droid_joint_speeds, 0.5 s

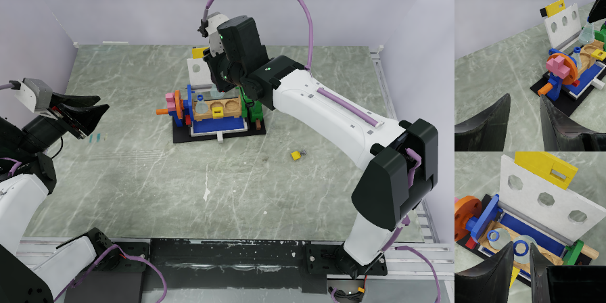R joints 39 112 96 -19 1 2, 433 35 203, 66 49 -56, 59 -81 -1, 17. L joints 28 67 29 38 66 1, 330 304 232, 79 -61 0, -61 -79 0, 32. Camera 1 -1 720, 39 1 -92, 1 -100 0

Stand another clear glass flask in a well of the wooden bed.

[0.00, 0.01, -0.14, 0.13, 0.03, 0.04, 1.00, 0.00, 0.00, 0.00, 0.00, 0.00, 0.00, 0.65]
